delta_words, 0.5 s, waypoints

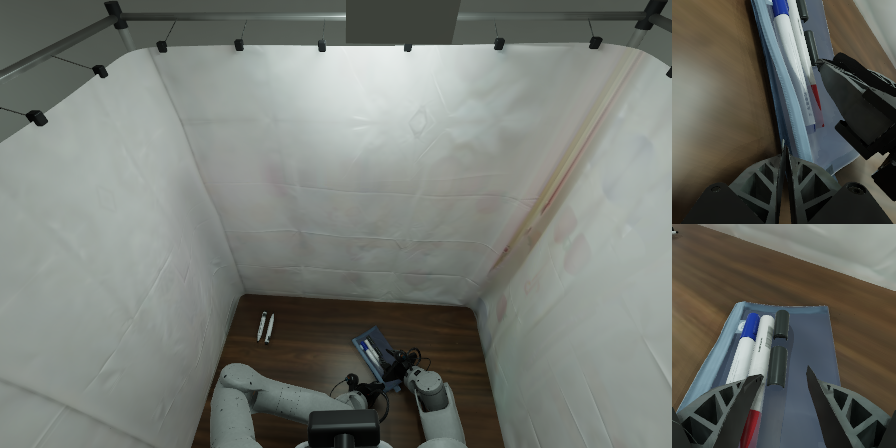R 155 1219 488, -46 57 68, 83 0 56, 40. L 117 1228 386, 46 70 55, 74 -64 18, 2. Camera 1250, -1 72 69, 100 2 0

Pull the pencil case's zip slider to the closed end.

R down 3 near 2 tipnear 1 open 1 L right 7 near 12 tipaway 0 close 2
